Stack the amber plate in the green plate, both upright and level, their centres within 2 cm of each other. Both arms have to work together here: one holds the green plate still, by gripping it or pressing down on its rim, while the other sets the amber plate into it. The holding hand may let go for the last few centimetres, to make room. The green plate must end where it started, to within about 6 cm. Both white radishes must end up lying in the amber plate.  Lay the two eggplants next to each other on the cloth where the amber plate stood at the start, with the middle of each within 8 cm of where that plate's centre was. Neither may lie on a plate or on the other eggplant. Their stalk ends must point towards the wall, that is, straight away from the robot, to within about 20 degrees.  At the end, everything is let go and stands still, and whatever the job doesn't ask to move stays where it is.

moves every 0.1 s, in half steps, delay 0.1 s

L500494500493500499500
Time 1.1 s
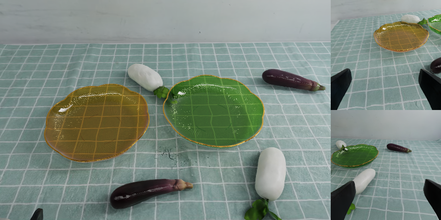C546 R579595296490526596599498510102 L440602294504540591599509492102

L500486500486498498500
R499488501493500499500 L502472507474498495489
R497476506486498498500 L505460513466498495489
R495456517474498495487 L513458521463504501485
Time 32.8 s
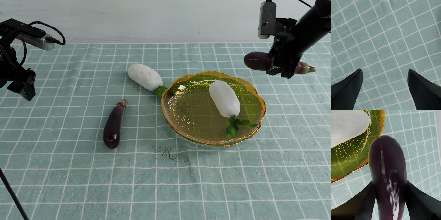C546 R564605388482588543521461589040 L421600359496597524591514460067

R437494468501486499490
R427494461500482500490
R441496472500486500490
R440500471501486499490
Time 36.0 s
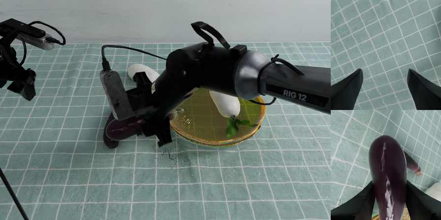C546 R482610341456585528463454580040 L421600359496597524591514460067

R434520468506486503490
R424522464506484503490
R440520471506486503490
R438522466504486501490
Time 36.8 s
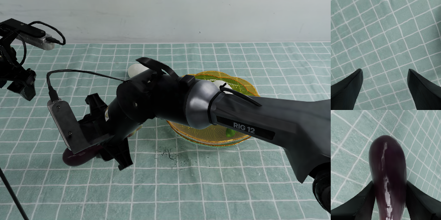C546 R463614332450583526453449572040 L421600359496597524591514460067

R434528462501492501490
R431528465503492503490
R445528470501494501490
R460538473
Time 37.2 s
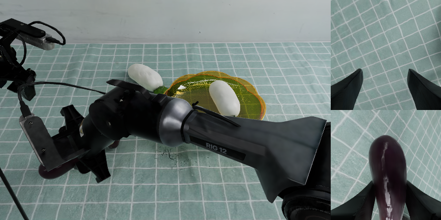C546 R453616327447581525451446569040 L421600359496597524591514460067

R470544477
R477544484
R480542486
R483534489
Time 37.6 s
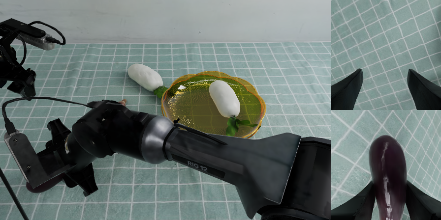C546 R448621323447581524450447568040 L421600359496597524591514460067

R487528493
R490528496
R493528499
R493526499
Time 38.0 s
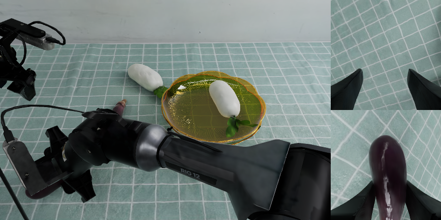C546 R447624322448582524449448569040 L421600359496597524591514460067

R493520499
R496520496
R496516499500498500521
R493512502500498500521
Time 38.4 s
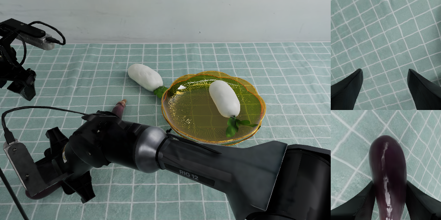C546 R446625323447581524450447568041 L421600359496597524591514460067

R494512500501498499517
R496514499
R500516497
R501518496
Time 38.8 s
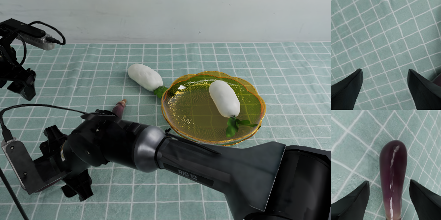C546 R445624323446580525450446568058 L421600359496597524591514460067

R501518496
R501518496
R501516496
R501510496
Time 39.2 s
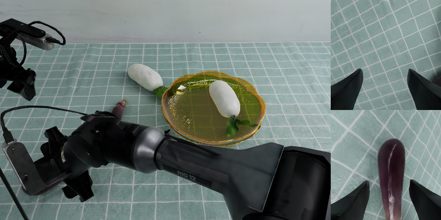C546 R446625323447581524450447568058 L421600359496597524591514460067

R500504497
hold
hold
R507488493
R514472485
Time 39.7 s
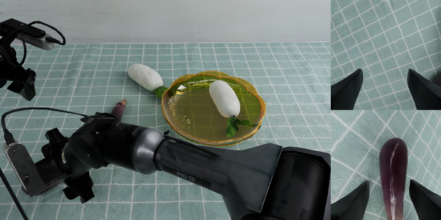C546 R446626323447582524450447568058 L421600359496597524591514460067

R532454475
R543436469
R544434470500502503500
R552444472500502503514
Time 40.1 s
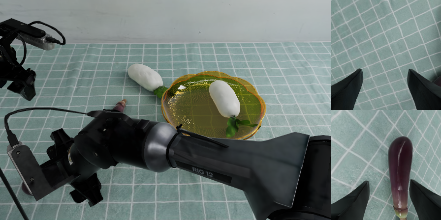C546 R452621319450583523447449568058 L421600359496597524591514460067

R563456471500504500514
R571464471500504500508
R552472480
R550474482501504501519 L508504488500502500500
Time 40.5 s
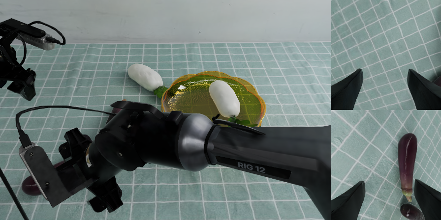C546 R462614313451584523446451568072 L421600359496597524591514460067

R560474480500504500519 L513508477499504499500
R574474477500504500509 L519514468496506499500
R555478486 L516514477
R556478487501504501511 L523518467494510497506
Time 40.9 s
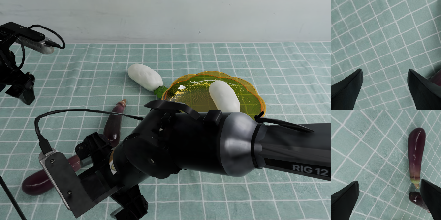C546 R473611308454586522445452569090 L422600355496597523590513459067

R562478484501504499511 L533522454490516493506
R576478478500506497506 L542526441487522490500
R558482486 L537522455490518493500
R560482485499506499500 L538524448488518492500
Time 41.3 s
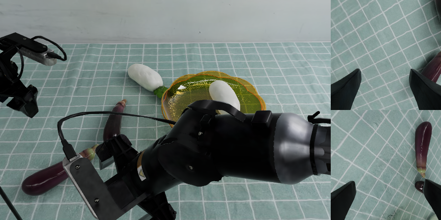C546 R483608304455587523445453569100 L425602348501598519587509452072

R567482481499506499500 L542526441487520490500
R580480476498504496500 L546530431484524488500
R562484484 L537524447487520490500
R565486481498504496500 L538524442487520490500
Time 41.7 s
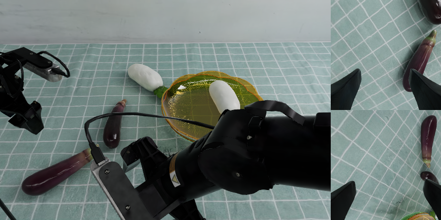C546 R493605300457587523445454570100 L431605340507599514582502443072

R567486478498504496500 L539526438486522489500
R571486477500504494500 L542526435486522489500
R563486480500504494500 L539524441486520489500
R555488483 L534520449488516492500
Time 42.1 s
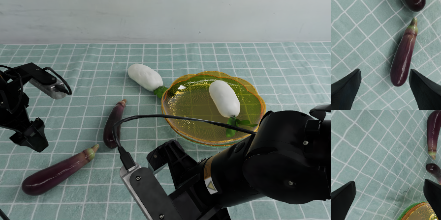C546 R503602296459588523444456570100 L436608331513599507576495435072

R545490487 L530518457490512493500
R538492489 L524516462491510495500
R531494491 L520514467494508495500
R527496492 L519514471496506496500
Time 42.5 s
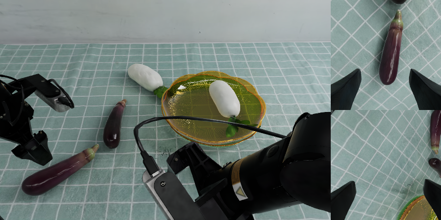C546 R510600294460589524445456571100 L439610326516599503571490431072

R524496495 L518512475496504496500
R522496494 L518512478494504497500
R522496494 L515512478494504497500
R520496494 L515512478497504497500
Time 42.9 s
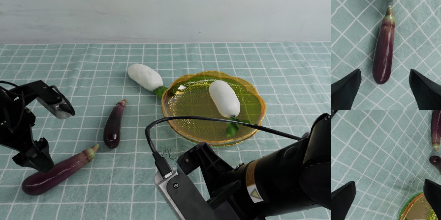C546 R513599293460588524445456571100 L441611322518598501570488429072

R515498495 L512510484
R510500498 L510508490
R507502498 L508508494
R507502498 L507508496
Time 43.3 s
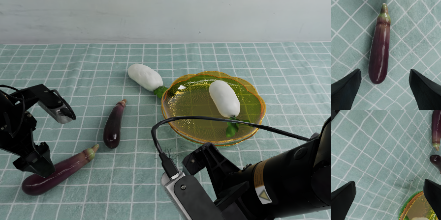C546 R514599292460588525444456570100 L442611321519598500569487429072

R507502498 L505508494
R507502498 L507506493
R504502498 L505506494
L503504497
hold
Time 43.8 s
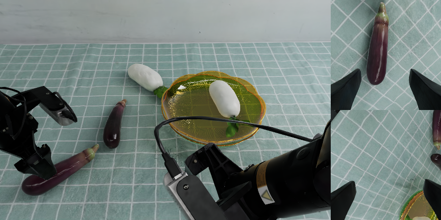C546 R515599292461589524445456571100 L442612320519598500569487429072

hold
hold
L500516506499504501500
L500530511499506501500
L498556520497512500500
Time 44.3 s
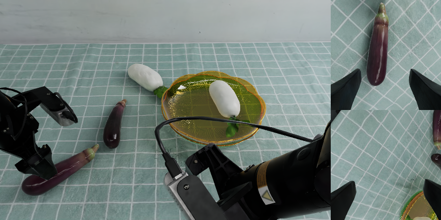C546 R515599292461589524445456571100 L443613321519598500568487428072

L495576526497518500500
L498560520499514499500
L503554511500508500500
L507552504
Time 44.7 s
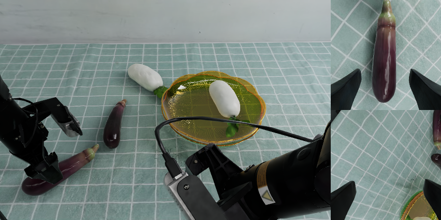C546 R515599292461589524445456571100 L442622324519598499562487423072

L507548498
L504540498
L501524501499500499460
L500516500497500500460
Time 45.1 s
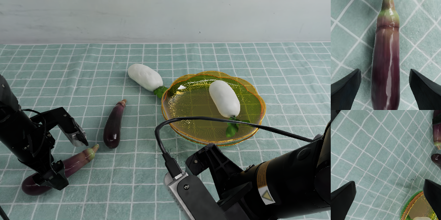C546 R515599292461589524445456571100 L443628325519598499562488422066

L500510500497502500460
L499508499497500500460
L499508499497500500461
L499506499497500500462
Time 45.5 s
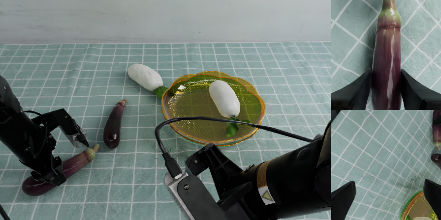C546 R515599292461589524445456571100 L443629325519598499562487422040

L499490499497500500462
L499472499
L503448514499490501490
L506430528499478501490
L505444524501480501490
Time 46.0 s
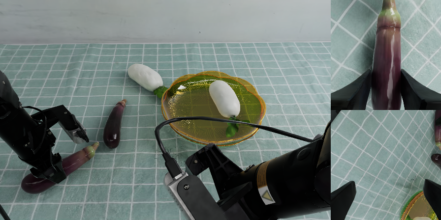C546 R515599292461589524445456571100 L444626326519598498563486424040

L500466511501488501490
L497484500
L497490500
L497490500
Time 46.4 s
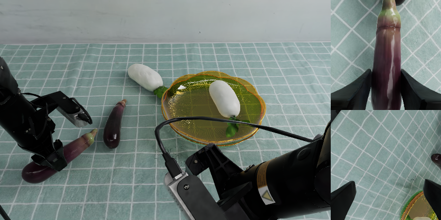C546 R515599292461589524445456571100 L444622328519598500569487428040

L497490500
L499490501
L499494501
hold
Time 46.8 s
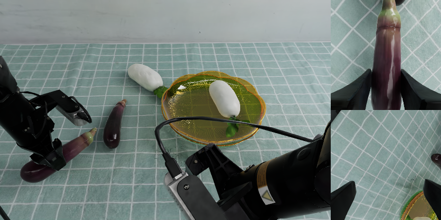C546 R515599292461589524445456571100 L444621328518598500569487429040

hold
hold
L505494515500496500490
L508488529500490500490
L511488544497476500490
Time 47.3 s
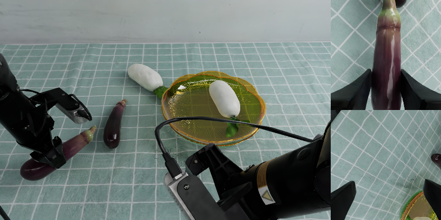C546 R515599292461589524445456571100 L444619330518598501570488429040

L514496546497466500490
L514502549496458499490
L514506552497454500490
L513510553497452500490
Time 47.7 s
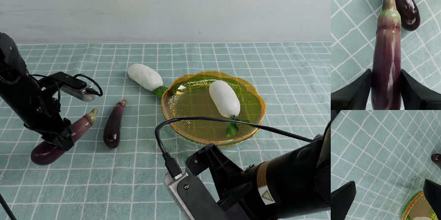C546 R515599292461589524445456571100 L447617338517598504581488443040

L513512556499452499490
L512516558499452499490
L513516559500452497490
L512520560500452497490
